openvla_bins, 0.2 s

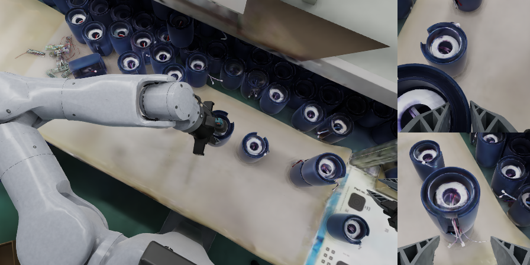R 441 134 691, -38 -27 88, 79 -60 15, 40. L 52 15 787, 49 30 82, -20 95 -24, 16. Camera 1008, 0 -25 -97

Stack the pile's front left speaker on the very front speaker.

128 128 128 128 128 128 125 133 130 125 128 129 130 0
